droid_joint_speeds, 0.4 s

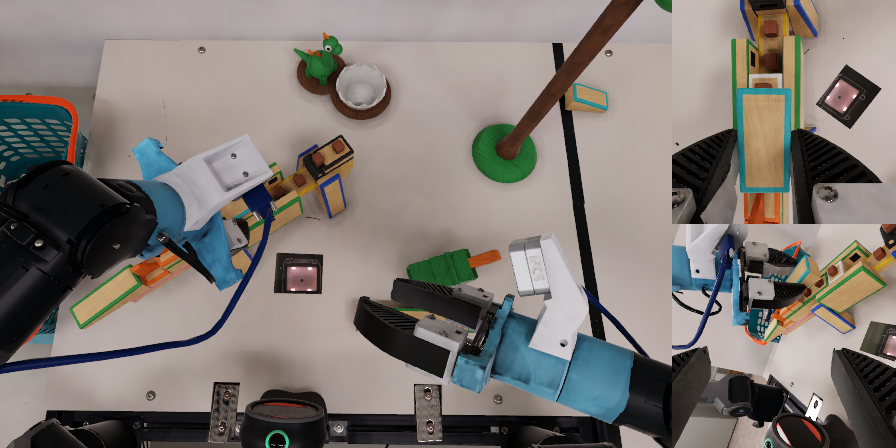R joints 1 45 -32 74 64 -29, 170 -68 250, 36 88 -31, 34 -44 -83, 78. L joints -35 81 -69 2 62 24, 284 111 164, 33 -18 -93, -81 -55 -18, 31. Camera 117 -22 690, 28 1 -96, 1 -100 0

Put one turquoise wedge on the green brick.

[0.00, 0.00, 0.00, 0.00, 0.00, 0.00, 0.15, 0.02, 0.00, 0.08, -0.01, -0.08, 0.01, 1.00]
